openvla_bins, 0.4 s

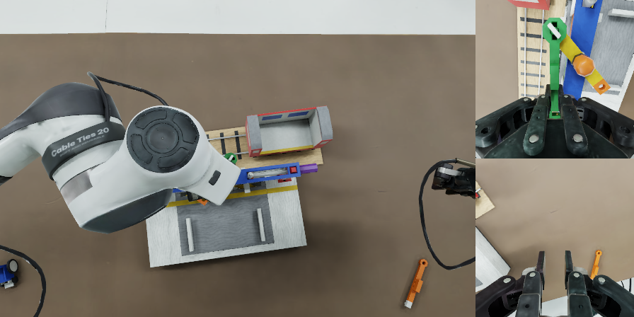R 390 53 618, -1 15 99, 93 35 -4, 23. L -94 21 668, -5 12 99, 24 97 -11, 12. Camera 873, 1 -15 -99

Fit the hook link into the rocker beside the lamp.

128 128 128 128 128 128 64 129 130 128 127 126 123 0
